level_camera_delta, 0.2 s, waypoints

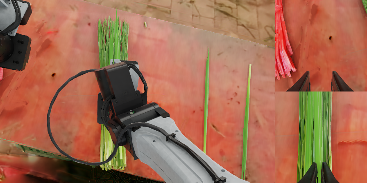R 36 615 326, -3 78 62, 100 0 5, 8. L -190 532 378, 9 88 47, 98 0 -18, 28. Camera 718, 11 86 50, 99 -13 0

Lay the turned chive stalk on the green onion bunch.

R500515498498500499497 L500500500500500500499
